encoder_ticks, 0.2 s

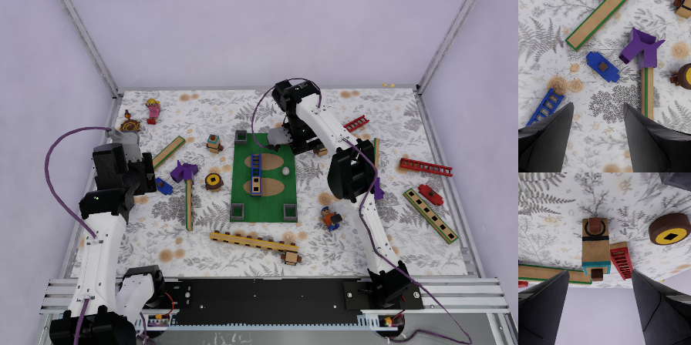R joints 27 147 144 -88 15 -80, 464 -156 81, 11 -24 -96, 95 30 4, 63. L joints 8 53 48 -35 2 1, 269 337 171, 76 8 -64, 11 -99 -1, 52. Camera -169 11 944, 51 1 -86, 1 -100 -1
2353,3717,3687,1049,2219,1139,63,2135,2652,2592,1644,2068,2060,52

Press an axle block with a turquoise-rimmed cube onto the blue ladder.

2343,3716,3678,1047,2213,1118,65,2135,2652,2592,1644,2068,2060,52
